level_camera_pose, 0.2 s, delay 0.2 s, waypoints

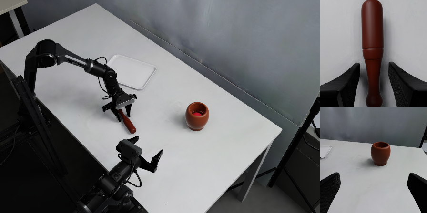R -45 951 623, 55 20 81, 83 0 -56, 100. L -169 1110 888, 19 91 -38, -87 -3 -50, 42. Camera 1132, 0 76 65, 100 0 0
R489738406555520581583500444100 L458778472519591462413497450042

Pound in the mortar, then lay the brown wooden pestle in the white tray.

L458778472521591463414499449042
